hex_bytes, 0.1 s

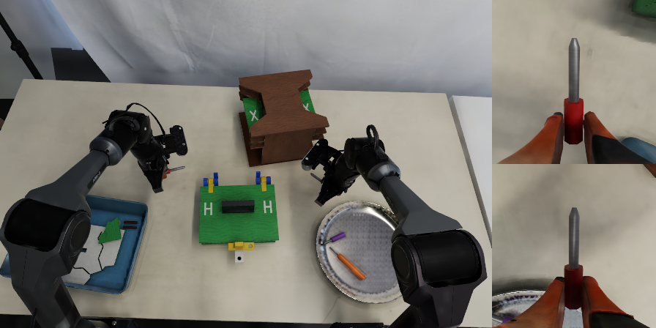R 230 784 349, -4 99 12, 64 -7 77, 12. L -199 783 383, 6 100 3, 29 1 -96, 12. Camera 878, 2 89 46, 100 -2 0

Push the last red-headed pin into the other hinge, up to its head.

8537F97FE7F981571BFFF8398287F97FE8078B5FFF
